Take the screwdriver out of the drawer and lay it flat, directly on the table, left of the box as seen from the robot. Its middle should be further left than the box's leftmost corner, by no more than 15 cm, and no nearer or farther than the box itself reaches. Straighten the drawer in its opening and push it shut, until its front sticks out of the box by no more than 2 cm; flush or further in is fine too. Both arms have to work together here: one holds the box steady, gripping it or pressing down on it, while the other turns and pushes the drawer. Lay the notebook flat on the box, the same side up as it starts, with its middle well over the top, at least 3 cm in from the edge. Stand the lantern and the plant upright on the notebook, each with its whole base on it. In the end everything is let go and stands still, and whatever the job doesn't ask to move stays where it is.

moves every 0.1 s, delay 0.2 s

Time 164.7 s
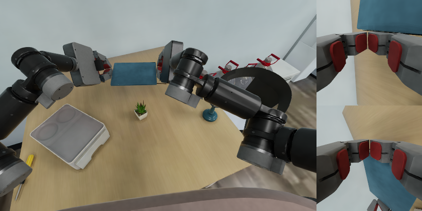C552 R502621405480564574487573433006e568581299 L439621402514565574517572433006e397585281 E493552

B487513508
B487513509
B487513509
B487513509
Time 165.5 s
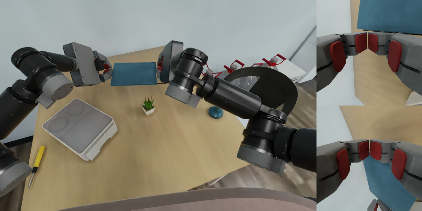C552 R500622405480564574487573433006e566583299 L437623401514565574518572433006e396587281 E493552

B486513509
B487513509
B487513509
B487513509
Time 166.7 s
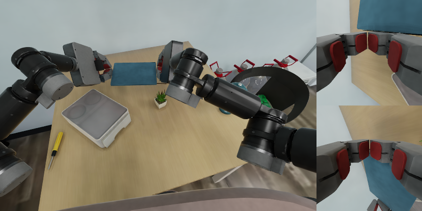C552 R500626407479564574488573433006e568586302 L437626402513565575519572433006e398590282 E493552

B487513509
B486513509
B486513509
B486513509
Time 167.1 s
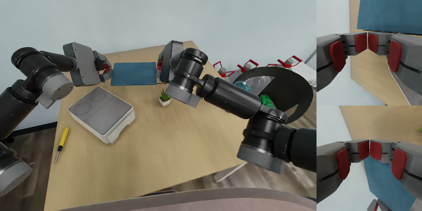C552 R500619407480564574487573433006e566580301 L437620403514565574517572433006e396584283 E493552

B487513509
B487513509
B487513509
B487514509
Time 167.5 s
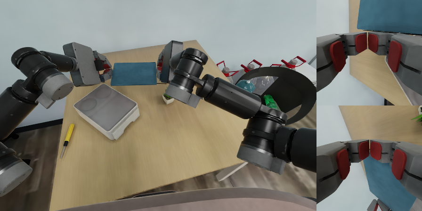C552 R500620404480564574487573433006e566580299 L437620400514565574518572433006e396584280 E493552

B487514509
B487513509
B487513509
B487513509
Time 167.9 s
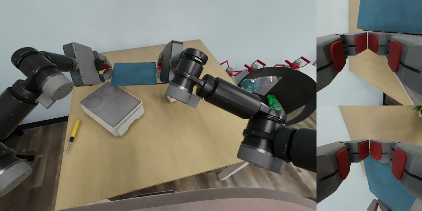C552 R498623411480564574487573433006e565584305 L435623407514565574518572433006e394588287 E493552

B487513509
B487513509
B487513509
B487513509
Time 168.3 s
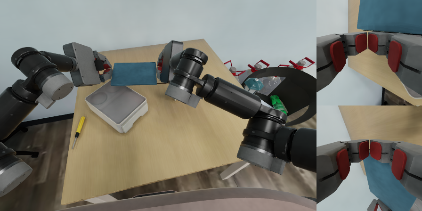C552 R501620405481564574486573433006e566581298 L438621402515565574517572433006e396585282 E493552

B487513509
B487513509
B487513510
B487513509
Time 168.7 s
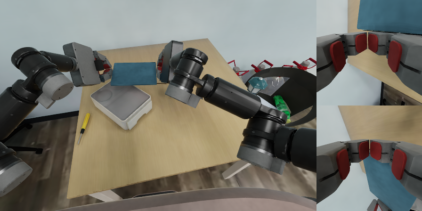C552 R500621403480564574487573433006e566581297 L437621400514565574518572433006e396585279 E493552

B487513509
B486514509
B486514509
B486514509
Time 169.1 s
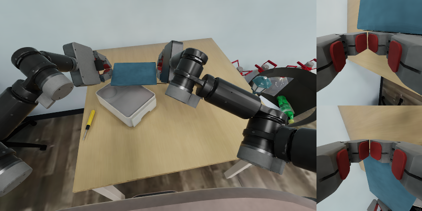C552 R499619406479564574487573433006e566580301 L436619402513565574518572433006e396583281 E493552

B487513509
B487513509
B487513509
B487513509
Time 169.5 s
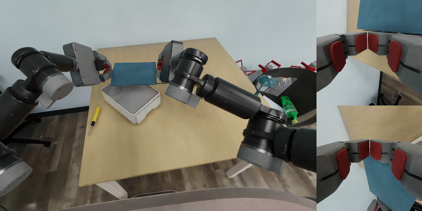C552 R501625405480564574487573433006e567586299 L438626401514565574517572433006e397590281 E493552

B490510507
B494506504
hold
hold
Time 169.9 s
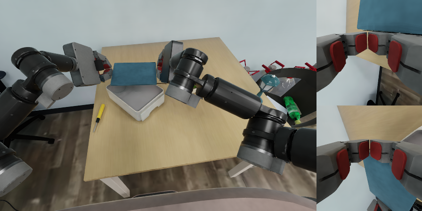C552 R499620409479564574487573433006e566581303 L436621405513565574518572433006e396585284 E493552

hold
hold
R497512498 L500512498
R496524497500499501500 L499524496
R495533495 L499534494
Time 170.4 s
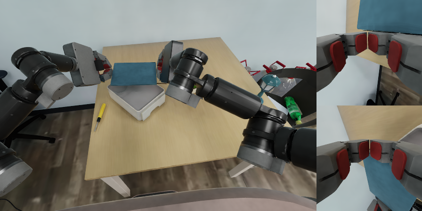C552 R499622409479564574487573433006e567583303 L436622405514565575518572433006e396587283 E493552

R495537495 L499538493
R497530496 L500531495
R498522497 L501522497
R498517499 L501517499
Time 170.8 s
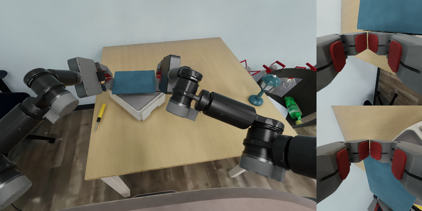C552 R498634407478564574488573433006e568588301 L435635403513565575519572433006e394594279 E493552

R498515499 L502516499
R498508499 L502508499
R498502499 L502502499
L502500500
